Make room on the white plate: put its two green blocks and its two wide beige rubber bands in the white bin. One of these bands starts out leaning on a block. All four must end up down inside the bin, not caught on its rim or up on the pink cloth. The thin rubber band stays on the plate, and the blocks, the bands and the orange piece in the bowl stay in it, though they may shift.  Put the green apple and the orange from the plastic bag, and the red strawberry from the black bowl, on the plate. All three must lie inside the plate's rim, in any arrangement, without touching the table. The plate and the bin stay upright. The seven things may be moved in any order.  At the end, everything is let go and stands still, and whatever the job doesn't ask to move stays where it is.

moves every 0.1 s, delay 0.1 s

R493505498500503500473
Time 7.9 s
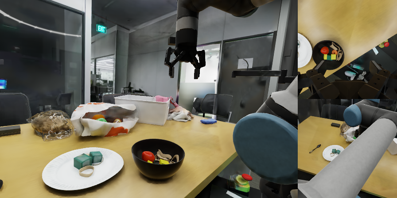C507 R532496383502600497599498515085

R486510497500506500473
R469521493500513500473
R455532490500519500490
R437545485501526500487
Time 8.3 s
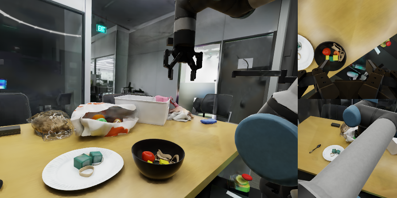C507 R528497382502600498599498511065

R423554481501532500500
R414561478501536500500
R408566476501539500500
R406568475501540500500
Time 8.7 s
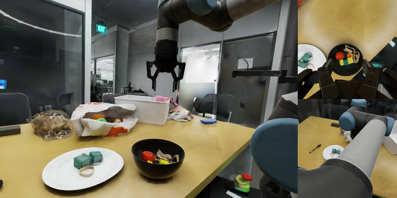C507 R508510379501600499598499482058

R405570475500540500500
R404570475501541500500
R403569475501541500500
R405571476501541500500
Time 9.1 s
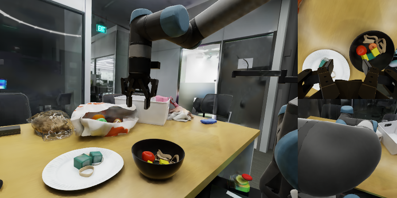C507 R485526374500600499587499450058

R407572477501541500500
R423575480501534500500
R438578484501526500500
R459569488500517500500
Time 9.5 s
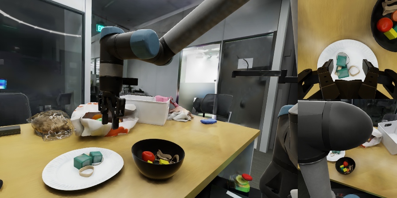C507 R466541369500600500569500428058

R475559492500509500500
R487541495500505500500
R494526497
R498516498
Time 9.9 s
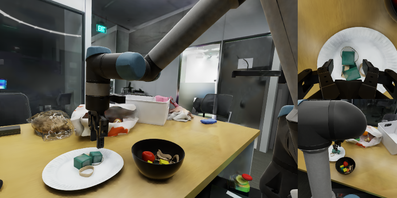C507 R458556368499600501561501420058

R501510498
R502506498
R502504498
R502503498
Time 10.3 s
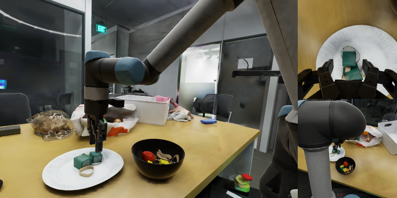C507 R458558368499600501560501420058

R502501499
hold
hold
hold
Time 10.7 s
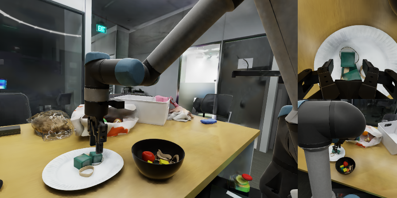C507 R458558367500600500560500420058

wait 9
R499505500
R498510500
R498516500
R498522500
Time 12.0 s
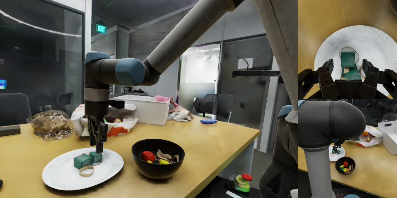C507 R458559367500600500560501420058

R499524499
R500525499
R501520498
R501515498
